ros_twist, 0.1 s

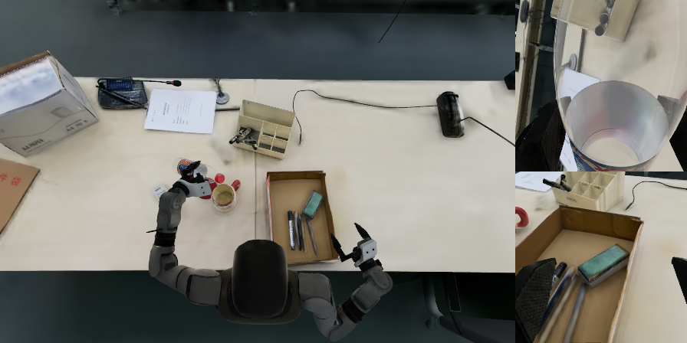R 166 -271 178, 88 40 -25, 40 -92 -5, 82. L 369 200 155, 78 -39 -49, -59 -19 -78, 64. Camera 33 20 1060, 35 -1 -94, 1 -100 2

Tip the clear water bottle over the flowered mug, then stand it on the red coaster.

right_twist: {linear: {x: 0.000, y: 0.000, z: 0.000}, angular: {x: 0.00, y: 0.00, z: 0.00}}
right_gripper: {position: 0.082}
left_twist: {linear: {x: -0.014, y: 0.019, z: -0.024}, angular: {x: 1.08, y: -0.40, z: -0.22}}
left_gripper: {position: 0.023}
